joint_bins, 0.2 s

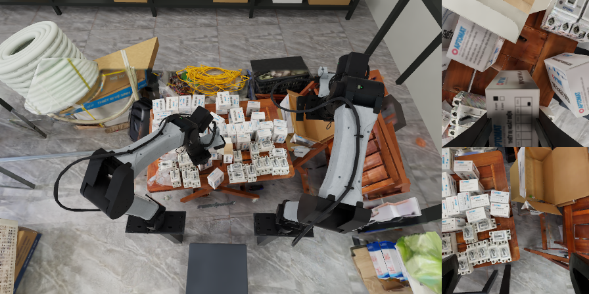R joints -14 77 99 -84 -5 -11, 274 -281 314, 48 -3 -88, -2 -100 2, 98. L joints -32 82 57 -56 7 28, 216 67 98, 7 -20 -98, -88 -48 4, 31. Camera -154 -7 869, 48 1 -88, 2 -100 0

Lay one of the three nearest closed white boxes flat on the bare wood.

131 130 128 130 129 130 243 128 127 150 107 128 127 65
